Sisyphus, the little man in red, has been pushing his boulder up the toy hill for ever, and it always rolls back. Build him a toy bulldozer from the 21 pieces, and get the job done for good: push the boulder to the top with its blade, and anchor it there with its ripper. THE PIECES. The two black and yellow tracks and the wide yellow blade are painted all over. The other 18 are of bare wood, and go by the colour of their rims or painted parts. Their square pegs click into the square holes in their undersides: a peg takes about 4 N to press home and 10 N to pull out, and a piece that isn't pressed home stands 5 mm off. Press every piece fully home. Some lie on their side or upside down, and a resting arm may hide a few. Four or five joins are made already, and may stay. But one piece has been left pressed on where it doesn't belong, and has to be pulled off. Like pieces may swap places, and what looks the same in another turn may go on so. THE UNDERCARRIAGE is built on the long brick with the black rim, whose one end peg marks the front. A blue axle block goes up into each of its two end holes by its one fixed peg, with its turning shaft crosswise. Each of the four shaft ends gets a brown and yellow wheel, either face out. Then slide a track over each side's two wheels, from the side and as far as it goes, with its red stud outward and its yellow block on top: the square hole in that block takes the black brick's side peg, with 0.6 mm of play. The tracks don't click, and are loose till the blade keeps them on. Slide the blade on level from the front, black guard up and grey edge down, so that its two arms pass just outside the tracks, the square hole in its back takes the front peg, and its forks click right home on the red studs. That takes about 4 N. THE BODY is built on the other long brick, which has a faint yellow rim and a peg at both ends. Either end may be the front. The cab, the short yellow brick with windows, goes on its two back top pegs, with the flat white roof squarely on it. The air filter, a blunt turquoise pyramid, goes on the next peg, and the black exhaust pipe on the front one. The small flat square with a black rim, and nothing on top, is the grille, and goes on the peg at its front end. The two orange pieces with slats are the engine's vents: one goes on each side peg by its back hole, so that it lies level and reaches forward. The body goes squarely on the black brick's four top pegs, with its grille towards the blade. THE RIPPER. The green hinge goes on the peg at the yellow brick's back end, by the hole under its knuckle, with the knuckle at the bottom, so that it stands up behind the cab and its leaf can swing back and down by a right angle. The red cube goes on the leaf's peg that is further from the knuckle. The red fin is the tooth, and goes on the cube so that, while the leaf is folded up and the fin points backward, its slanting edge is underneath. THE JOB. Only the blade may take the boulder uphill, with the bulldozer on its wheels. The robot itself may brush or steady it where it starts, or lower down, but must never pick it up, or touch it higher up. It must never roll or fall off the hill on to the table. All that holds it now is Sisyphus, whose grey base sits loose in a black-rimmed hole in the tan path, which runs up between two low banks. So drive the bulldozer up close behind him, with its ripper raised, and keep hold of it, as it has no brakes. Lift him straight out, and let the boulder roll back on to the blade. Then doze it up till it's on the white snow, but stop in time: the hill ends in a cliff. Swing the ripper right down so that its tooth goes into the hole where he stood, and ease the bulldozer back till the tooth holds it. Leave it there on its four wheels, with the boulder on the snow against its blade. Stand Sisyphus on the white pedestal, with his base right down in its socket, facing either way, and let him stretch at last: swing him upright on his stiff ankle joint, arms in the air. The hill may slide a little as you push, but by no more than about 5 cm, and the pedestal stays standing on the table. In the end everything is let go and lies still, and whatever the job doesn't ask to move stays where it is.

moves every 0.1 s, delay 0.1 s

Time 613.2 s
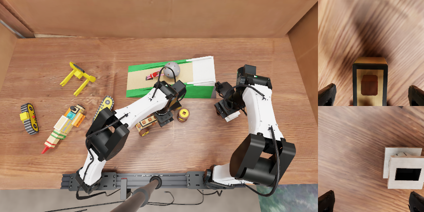C571 R570688312500600500589499546070 L497706310489599494552501415072

L498504499
L498503499
L498503499
L498503500
L498503500
L498503499
L498503499
L498503500
L498503500
L498503499
L498503499
L498503499
L496505500498500499500
L495507501497500498500
L495506501497499498500
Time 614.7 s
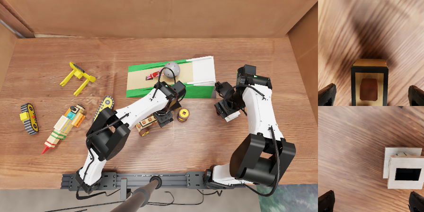C571 R570688312500600500589499546070 L497707310489599494552501415072

L496504501498499498500
L498501500
L500498499499499499500
L501497500
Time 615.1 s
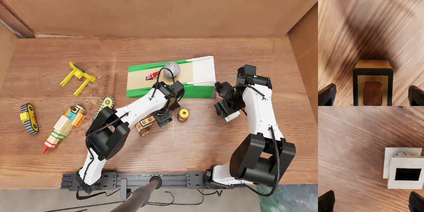C571 R570688312500600500589499546070 L496708310489599493552500415072

L501497500
L501497501
L502497501
L502497501
L502497501
L502497501
L502497501
L502497501
L502497501
L501497502
L501497502
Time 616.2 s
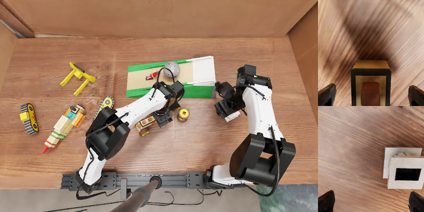C571 R570688312500600500589499546070 L496708310490599493552499415072

L500497503
L500497503
L500497503501499500460
L500497503501499500460
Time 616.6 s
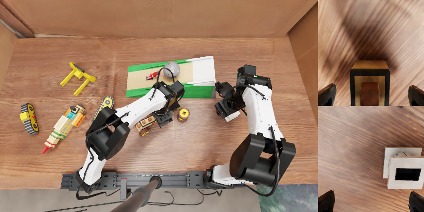C571 R570688312500600500589499546070 L496708310490599492552499415062

L500497503501499500460
L500497503501499500467
L500497503501499500470
L500497503501500500470
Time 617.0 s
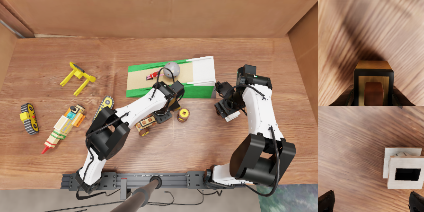C571 R571688312500600501589499546070 L497708310490599492552499415032

L500498503501500500470
L500499502
L499499502
L499499502
L500499502
L500499502
L499499502
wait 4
R498499500501499502500
R496497499503498503500
R493498498504495506500
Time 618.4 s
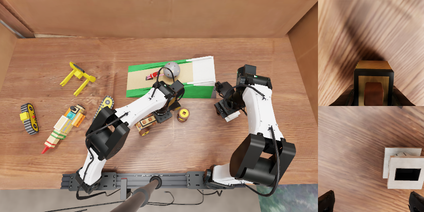C571 R571688312501600501589499546070 L497708310491599493553499415032

R489501495504493510500
R484507490503491514500
R480513486502489517500
R476514484503487519500
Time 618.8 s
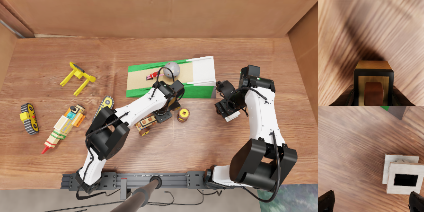C571 R569687313494600508586501550070 L497708310491599493553499415032

R474513485505486521500
R472510486507485522500
R471509486509485522500
R470507487511485522500
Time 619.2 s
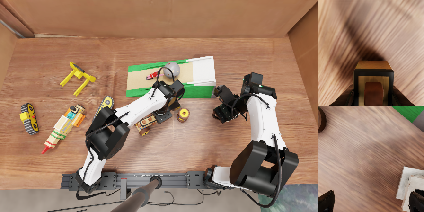C571 R564690311477596512579512560070 L497708310491599493553499415032

R470505487511486522500
R471507488513486521500
R471509489514487521500
R472510488515487520500
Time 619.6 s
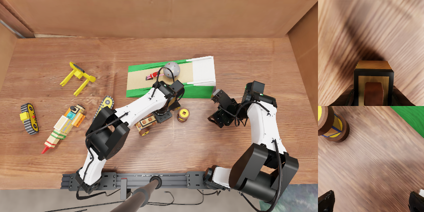C571 R558692309459589521568515571070 L497708310491599493553499415032

R472510487515488520500
R473508487517489520500
R473506486517490520500
R473502486519491519500
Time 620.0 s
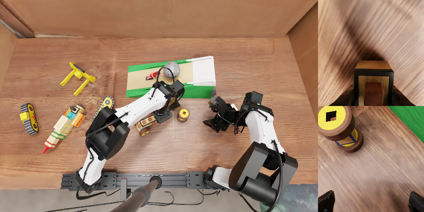C571 R552696307444577529558512580070 L497708310491599493553499415032

R474500485520491518500
R476498486519493517500
R477498487518494515500
R477499490514496513500
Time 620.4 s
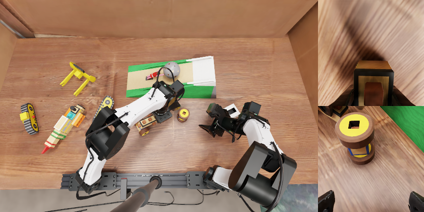C571 R547697305433563538551503586070 L497708310491599493553499415032

R478500492509497511500
R479501493505498510500
R482502492502498509500
R481503491499499509500
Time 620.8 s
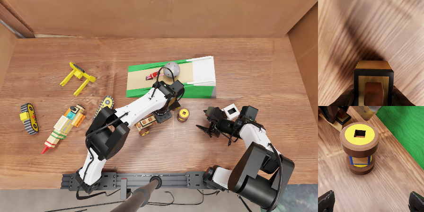C571 R544697306429555544549493587070 L497708310491599493553499415031

R482503492497499508500
R481504491496499508500
R484506490494500508500
R486508487492500508500
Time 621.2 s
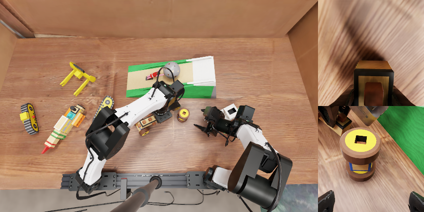C571 R542698307428553545548491587070 L497708310491599493553499415031

R488507487493500508500
R489507487494500507500
R489507487494499507500
R489507487494499507500
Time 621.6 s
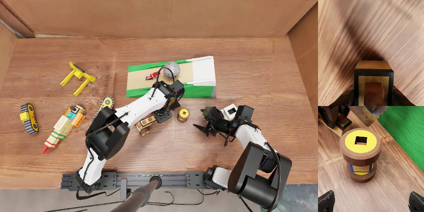C571 R541698307428553545549493587070 L497708310491599493553499415031

R489506488495499507500
R489506488495499507500
R489506488495499507500
R489506488495499507500
R489505488495499507500
R489505488495499506500
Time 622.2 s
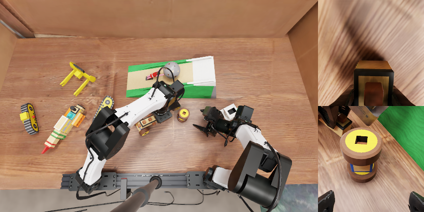C571 R541699307427552544549495587070 L497708310491599493553499415031

R491504490496499505500
R492503491497499505500
R493503492497499504500
R493504492497499504500
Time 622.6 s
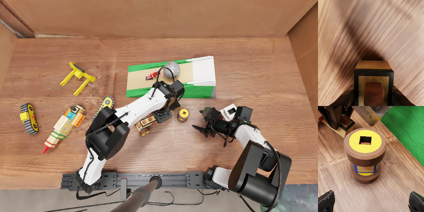C571 R540699306426552544549496587070 L497708310491599493553499415031

R493504492497499504500
R493504491497499504500
R493504492497499504500
R493504492497499504500
R493504492497499504500
R493503492497499504500
R493503492497499504500
R495502493498500503500
R495502494498500503500
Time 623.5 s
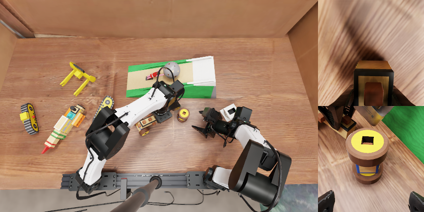C571 R540699306426551543549497587070 L497708310491599493553499415031

R495502494498500503500
R496501496
R496501496
R496501496
R496501496
R496501496
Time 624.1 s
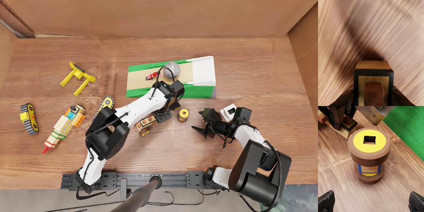C571 R539699305425551543549498587070 L497708310491599493553499415031

R497501497
R498500498
hold
hold
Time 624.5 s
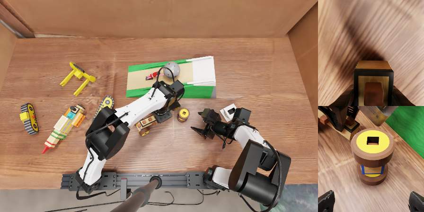C571 R538699304425550542549500587070 L497708310491599493553499415031

R497502500
R495504502
R492505504499499500500
R490506504
R487509506497499501500
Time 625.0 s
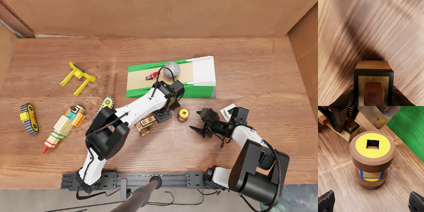C571 R536700306424549543547497588070 L497708310491599493553499415031

R486511506496500502500
R490510503495501501500
R492510501494502501500
R493509503495502500500
